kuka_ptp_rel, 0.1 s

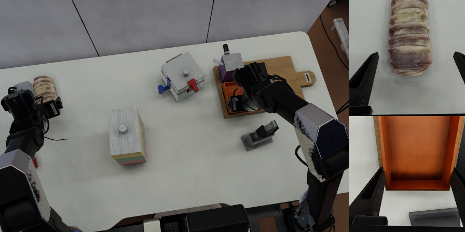R joints 20 116 -85 39 -2 20, 380 -200 44, 30 5 -95, 1 -100 -5, 76. L joints 12 111 -68 -1 -1 0, 462 429 73, 70 14 -71, 20 -98 0, 97. Camera 71 65 922, 32 -5 -95, -15 -99 0

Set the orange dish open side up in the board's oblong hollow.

R: PTP_REL {A1 1.02, A2 -0.06, A3 1.13, A4 -1.21, A5 -1.90, A6 0.71}
R: GRIP(61.6)
L: GRIP(97.1)
